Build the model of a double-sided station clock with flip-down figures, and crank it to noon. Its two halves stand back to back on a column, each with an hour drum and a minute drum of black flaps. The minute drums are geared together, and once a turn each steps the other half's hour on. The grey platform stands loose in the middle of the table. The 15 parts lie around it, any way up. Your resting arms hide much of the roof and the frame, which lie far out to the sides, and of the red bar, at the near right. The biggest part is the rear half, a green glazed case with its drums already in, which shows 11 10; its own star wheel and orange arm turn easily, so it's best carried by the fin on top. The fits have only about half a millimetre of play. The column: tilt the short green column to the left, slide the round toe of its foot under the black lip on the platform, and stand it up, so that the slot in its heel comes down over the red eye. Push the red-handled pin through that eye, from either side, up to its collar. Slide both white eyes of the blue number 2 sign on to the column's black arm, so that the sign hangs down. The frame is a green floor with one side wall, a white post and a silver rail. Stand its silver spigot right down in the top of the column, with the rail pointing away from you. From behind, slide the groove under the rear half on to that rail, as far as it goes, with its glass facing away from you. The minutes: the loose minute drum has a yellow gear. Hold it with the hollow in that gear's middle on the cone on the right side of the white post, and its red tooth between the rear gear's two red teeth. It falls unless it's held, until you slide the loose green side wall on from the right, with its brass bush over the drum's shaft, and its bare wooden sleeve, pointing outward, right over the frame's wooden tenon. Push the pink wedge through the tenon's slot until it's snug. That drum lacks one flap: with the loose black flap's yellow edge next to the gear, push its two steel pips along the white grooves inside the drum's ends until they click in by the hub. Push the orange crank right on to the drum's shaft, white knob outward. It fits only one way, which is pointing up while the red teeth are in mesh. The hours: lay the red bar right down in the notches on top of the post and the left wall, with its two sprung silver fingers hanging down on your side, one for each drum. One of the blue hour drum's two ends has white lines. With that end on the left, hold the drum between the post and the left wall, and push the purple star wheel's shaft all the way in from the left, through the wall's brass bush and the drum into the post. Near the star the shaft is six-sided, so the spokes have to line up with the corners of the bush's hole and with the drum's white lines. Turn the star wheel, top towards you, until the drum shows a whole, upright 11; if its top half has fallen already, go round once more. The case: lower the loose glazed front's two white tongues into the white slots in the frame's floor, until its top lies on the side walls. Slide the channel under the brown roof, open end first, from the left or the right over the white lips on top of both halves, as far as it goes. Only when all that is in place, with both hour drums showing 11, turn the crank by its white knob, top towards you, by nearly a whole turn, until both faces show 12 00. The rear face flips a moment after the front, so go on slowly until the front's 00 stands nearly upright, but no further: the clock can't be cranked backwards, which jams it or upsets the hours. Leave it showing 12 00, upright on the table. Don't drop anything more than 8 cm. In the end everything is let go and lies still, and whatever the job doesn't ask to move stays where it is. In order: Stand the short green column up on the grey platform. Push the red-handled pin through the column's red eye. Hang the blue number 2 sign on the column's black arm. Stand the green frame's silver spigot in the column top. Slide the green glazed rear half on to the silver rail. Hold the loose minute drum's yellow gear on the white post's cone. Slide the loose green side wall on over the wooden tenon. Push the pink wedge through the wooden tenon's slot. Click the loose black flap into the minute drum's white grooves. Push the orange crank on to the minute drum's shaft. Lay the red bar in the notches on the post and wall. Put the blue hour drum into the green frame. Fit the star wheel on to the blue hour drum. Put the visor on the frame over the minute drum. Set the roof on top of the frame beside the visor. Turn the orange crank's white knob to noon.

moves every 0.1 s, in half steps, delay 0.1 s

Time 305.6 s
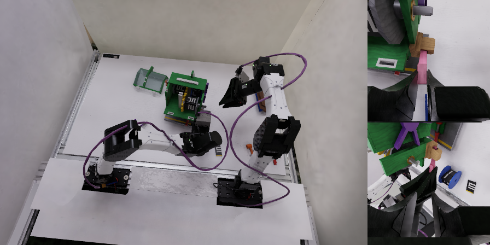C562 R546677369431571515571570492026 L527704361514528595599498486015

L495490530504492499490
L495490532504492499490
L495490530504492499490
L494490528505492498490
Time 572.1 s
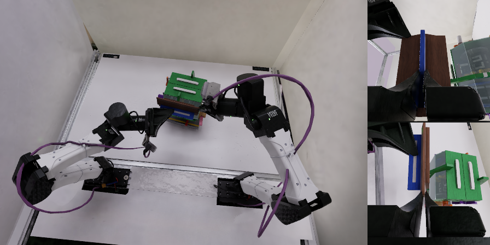C562 R516646343415540534525474593004 L496657344600499501500596527008

L500502500499500502493
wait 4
R500502500500500500517 L500500500
R500502500500500500517 L500496500500500500493
R500502500500500500515 L498494499
L498478499506500494493
R518494492 L498470499510500491493
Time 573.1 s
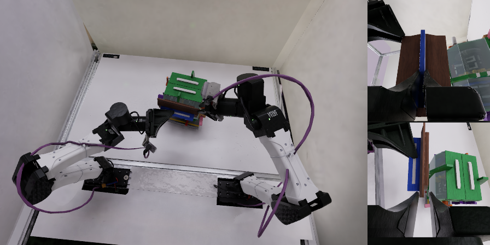C562 R516646343415540534525474593019 L496659344600503501497597524008

R535488485 L498464499512500490493
R551480476 L498464499512500490493
R558476463 L498464499512500490493
R538486460496492499500 L498464499510500489493
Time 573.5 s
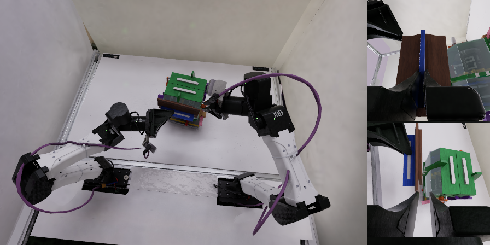C562 R522643344416539538529472592019 L496660344600503501497597524008

R516500461492490497500 L498464499510500489493
R503518469486496510500 L504444512496502492493
R504526478479506522500 L509428527480504497493
R507530486474514535500 L515418541463506504493
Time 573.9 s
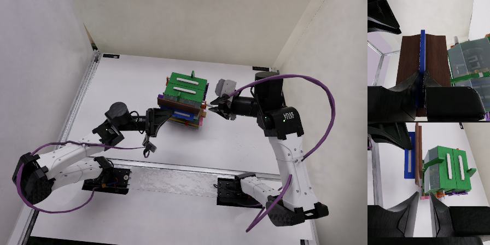C562 R526641342416537538529472591019 L497656345600501501499597525008

R508526495474520544500 L515434546448508509493
R504518501475520546500 L519464541437510516493
R502512505474520548500 L521482535431512520493
R502510507474520548500 L524492534429512521493
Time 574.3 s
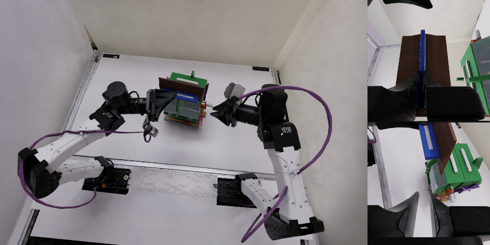C562 R528645340415526545544488589019 L500641354600501501499600509008

R504510508473522550500 L525492532429510519493
R505512508473522550500 L525500530429510519493
R507510509475524551500 L528504527429510521493
R509510512476526549500 L530508528429508521493
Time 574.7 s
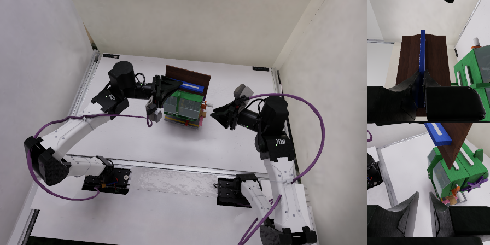C562 R530648341416513554555508583019 L505636361600507497493598483008

R510512512476526549500 L531512526429508519493
R515512518474530548500 L530518523427506519493
R520514522474532548500 L530522522427506519493
R521516525472534549500 L531524520429506519493
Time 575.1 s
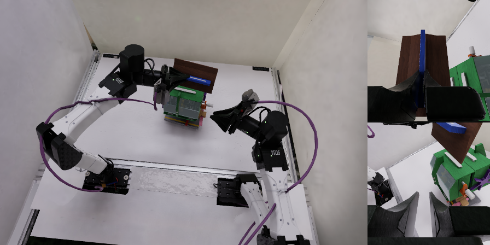C562 R530648340420500561558527577019 L511634367599512493486589457008

R523522525472536549500 L532526518429506519493
R523522525472536549500 L533532514429506519493
R525522526473536550500 L533536510429504521493
R525522526473536550500 L537540505429504521493
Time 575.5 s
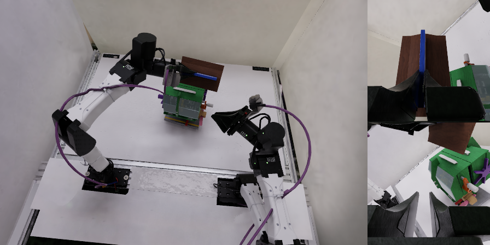C562 R532650341431492571560548564019 L518636374598517490481573435008

R527524527473536550500 L539542499429506519493
R527524525472536549500 L543548494427506519493
R529526525472538549500 L546554491427506519493
R531530526472538549500 L548558490429506519493
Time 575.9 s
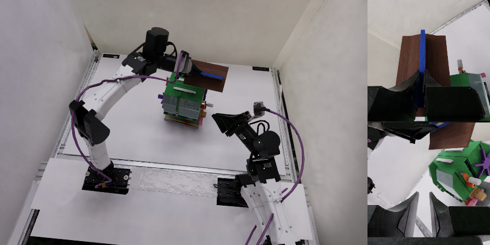C562 R534652342442486580555566551019 L525642379597521487478551417008

R533534527472540549500 L549558488429506519493
R536538530470540549500 L550560486429504519493
R536536530473540546500 L544556484434504519493
R535534527476534536500 L531544479443506516493
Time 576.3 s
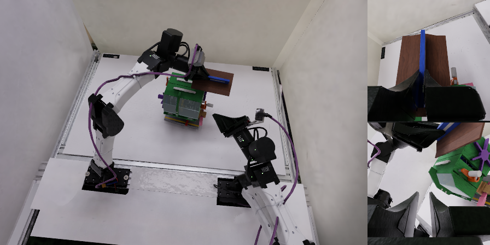C562 R535653343456484588544582537019 L534651382595524482476525406008

R535538526475534534500 L507536479457506512493
R534538523477534534500 L488528479468506507493
R527540520477530528500 L480518478477508505493
R527548520474532531500 L481514481482508504493
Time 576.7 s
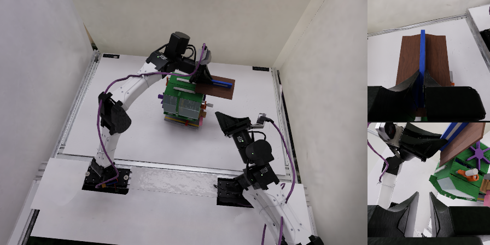C562 R538654345468484593532591526019 L537658382594526479476508403008

R532550522473536535500 L483496483487508500493
R535556521469536538500 L483490483488508498493
R536560524467536537500 L485490482488508498493
R535556521473534528500 L485490482488508498493
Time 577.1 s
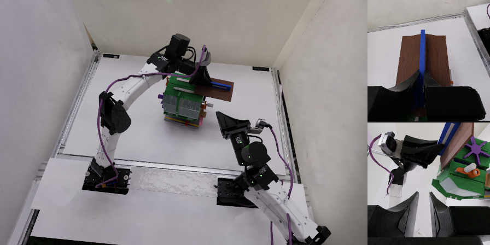C562 R539655345480487597517597516019 L537660382594527479476506403008

R531558520472532526500 L485490482490506498493
R527562518472532526500 L486492484490506498493
R523560519472528520500 L488490487494504500493
R520552516479522512500 L491482488
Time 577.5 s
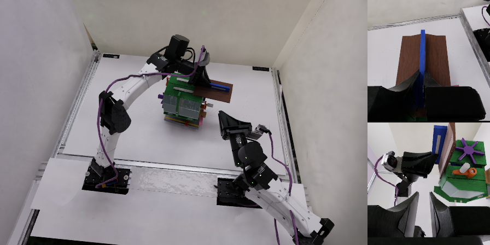C562 R542657347492493599501600507019 L536661381593526476474501403008

R519544513484518503500 L495482490
R516534508487512500500 L496484492
R511534506489510496500 L498488495
R507534505489506494500 L501494498
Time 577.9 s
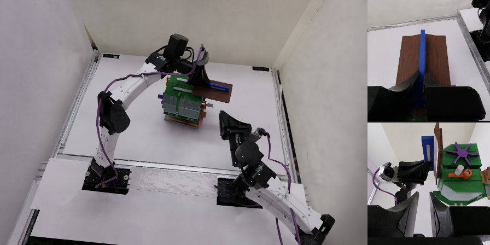C562 R544659348498498600495600502019 L535659380593525474473501404008

R505528504492506493500
R501524504494502494500 L503504503
R499518504496502494500 L503502503
R497514501 L503502503
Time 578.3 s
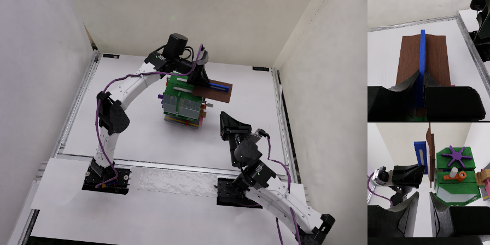C562 R544662348500501600497600499019 L534659379593525474473501404008

R499510502 L503502503
R498506499 L503502503
L503504503
L503504503
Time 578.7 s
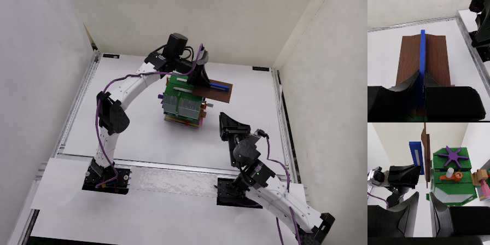C562 R544663348501502600498600498019 L534658379593525474473501404008

L503506503
L503506503
L503506503
L503506503
L503506503
L503506503
L503506503
L503506503
L503506503
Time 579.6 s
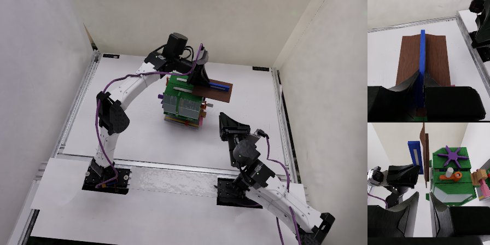C562 R544664348501502600499600498019 L534658379593525474473501404008

L503506503
L503506503
L501506503
L502506501
L502504501
hold
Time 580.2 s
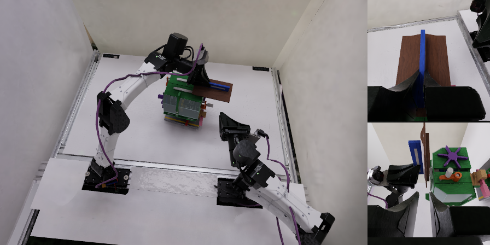C562 R544664348501502600499600498019 L535658380593525475474501404008

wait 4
L498502499
L496506501
L495508502
L493512502497498501493
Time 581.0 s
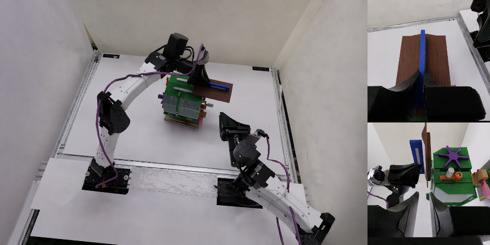C562 R544663348501502600499600498019 L535659380593525475473501404008

L491512501
L489512502
L487504502
L484500503
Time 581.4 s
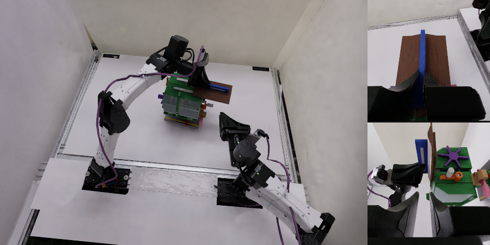C562 R544663348501502600499600498019 L535661380593526474473500404008

L500500500
hold
hold
hold
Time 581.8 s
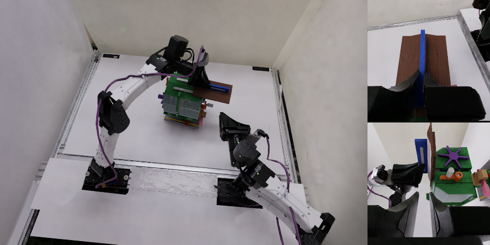C562 R544663348501502600499600498019 L535661380593525475474501404008

L496502501
L493502502
L491502501
L487502502
L485504501
L482504502497498503493
L500500500500500500493
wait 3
L496500501
L493500502
L491502501
L487502502497498501493
L484502503
L482504502
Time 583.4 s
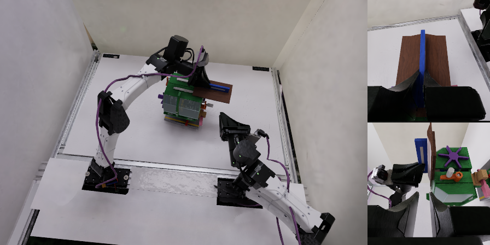C562 R544663348501502600499600498019 L535661380594525475474501403008

L478504503
L476504502497498503493
L476506502
L476506502494498504493
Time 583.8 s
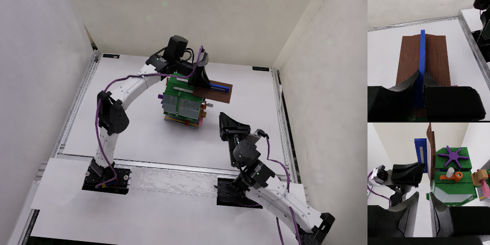C562 R544663348501502600499600498019 L535661380594525475474502403008

L476506502494498504493
L476506502494498504493
L476506502496498505493
L476506502494498504493
L478506501
L500500500500500500493
L500500500
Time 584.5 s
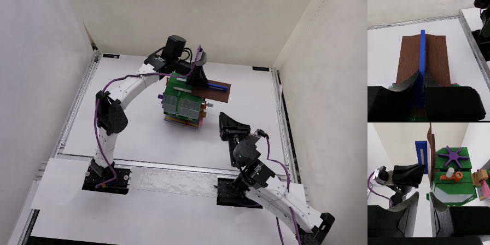C562 R544663348501502600499600498019 L533661381594525476475501403008

L505500498
L505498498
L504500495
L505500491
L503502491500502500493
L504502489
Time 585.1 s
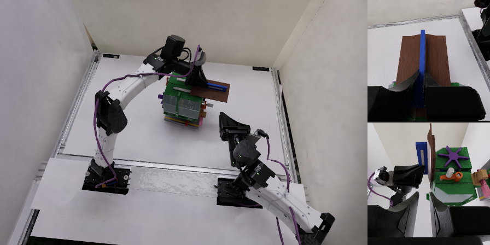C562 R544663348501502600499600498019 L533661381594525476476501403008

L506502489
L506502489
L505502491
L505502491
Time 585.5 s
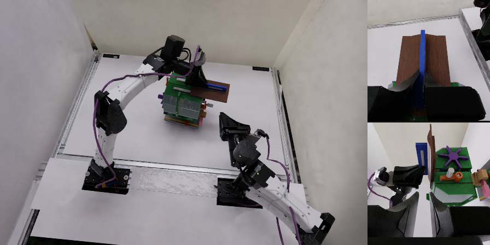C562 R544663348501502600499600498019 L532661381594525476475501403008

L505502491
L505502491
L505502491
L507502492
L507502492
L506502494
L505502493
L504502495
L503502497
L503502497
L500500500
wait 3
L499500497
L495500496497502503493
L492500497
L490500498
L489500500
L489500500
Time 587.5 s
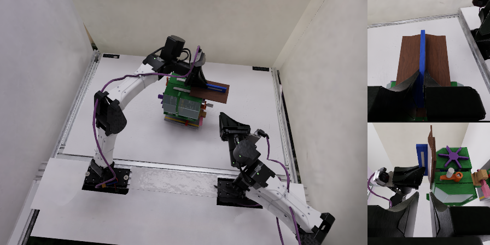C562 R544663348501502600499600498019 L532661380594526476475500403008

L487500502
L484500503
L482500504
L479500505
L479500505
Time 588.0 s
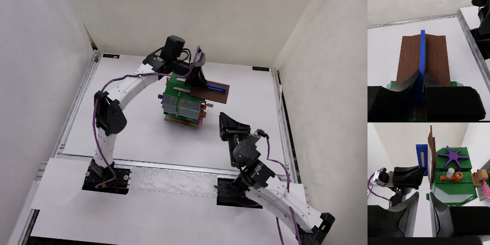C562 R544663348501502600499600498019 L532661380593526475474501403008

L479500505
L480500508
L480500508
L480500508
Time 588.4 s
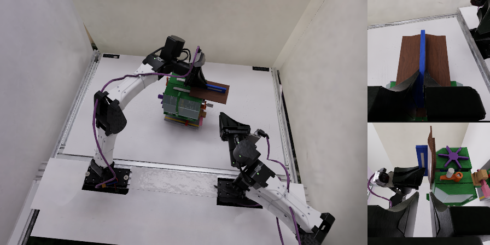C562 R544663348501502600499600498019 L532661380593525475474501404008

L480500508
L484500509
L488500509
L490500509
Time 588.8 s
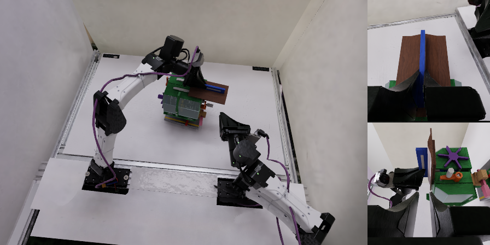C562 R544663348501502600499600498019 L531661379593525473472501404008

L500500500500500500493
L500500500
hold
hold
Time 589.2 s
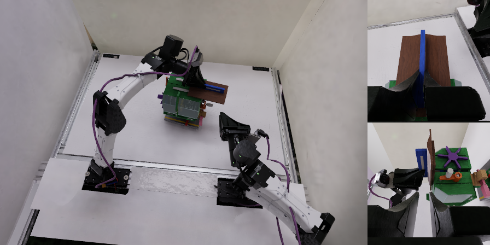C562 R544663348501502600499600498019 L530661380593525473472501404008

L504500501497496501493
L505500504497494501493
L502500505497494501493
L499500508497494501493
L497500508497494501493
L495500509497494501493
L491502512497494501493
L488502510497494501493
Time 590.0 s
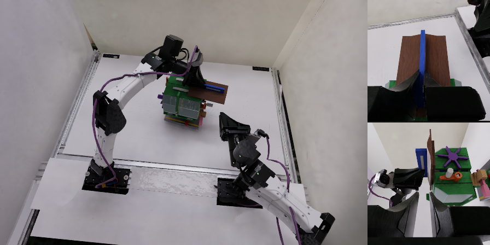C562 R544663348501502600499600498019 L530661380593525473472501404008

L485502512497494501493
L483502513497494501493
L480504514497494503493
L476504515497494503493
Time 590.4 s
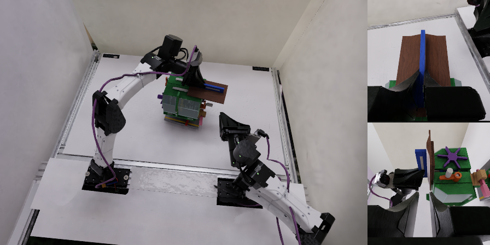C562 R544663348501502600499600498019 L530661380593524473472501404008

L474504514499494504493
L473504516499492504493
L475504516499492504493
L490500505
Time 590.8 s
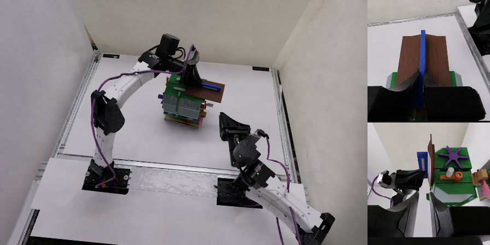C562 R544663348501502600499600498019 L526661382593525474474499404008

L504500499
L507500498
L507500498
L507500498
L505500498
L507500498
